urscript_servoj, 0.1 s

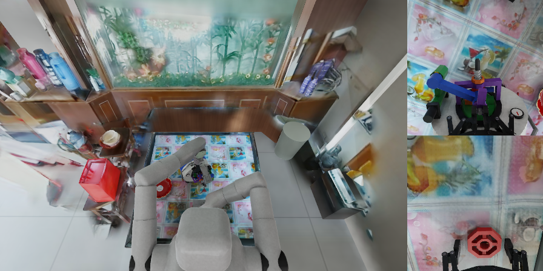R joints 95 1 -122 -101 -76 -55 13, 253 29 22, 0 -1 -100, -100 -1 0, 70. L joints -112 5 130 -60 -33 -22 -70, 499 44 174, 0 -2 -100, -44 90 -1, 9. Camera -72 14 1237, 64 0 -77, 2 -100 1
servoj([1.6591, 0.0111, -2.1325, -1.7559, -1.3270, -0.9633, 0.2214]) # right
rq_move(2) # right
servoj([-1.9556, 0.0788, 2.2701, -1.0504, -0.5712, -0.3781, -1.2255]) # left
rq_move(221) # left

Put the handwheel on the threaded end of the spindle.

servoj([1.6499, 0.0142, -2.1390, -1.7540, -1.3427, -0.9510, 0.2089]) # right
rq_move(42) # right
rq_move(255) # left
